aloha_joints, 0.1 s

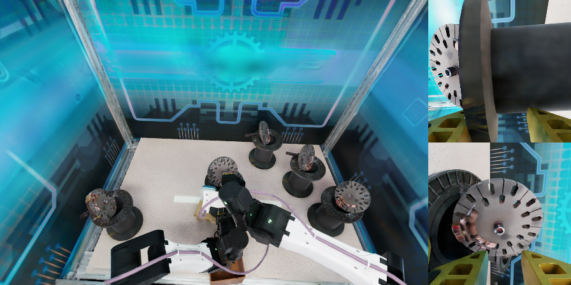R joints 60 86 80 -26 39 -63, 304 14 311, 86 27 -43, 44 4 90, 25. L joints -69 102 47 49 -79 89, 288 19 213, 98 18 -2, -3 7 -100, 41. Camera -59 43 895, 68 3 -73, 5 -100 1
[-1.196, 1.781, 0.828, 0.856, -1.386, 1.549, 0.44, 1.051, 1.508, 1.391, -0.453, 0.675, -1.093, 0.27]

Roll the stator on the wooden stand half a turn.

[-1.218, 1.744, 0.818, 0.888, -1.328, 1.554, 0.45, 1.057, 1.492, 1.376, -0.467, 0.701, -1.088, 0.27]
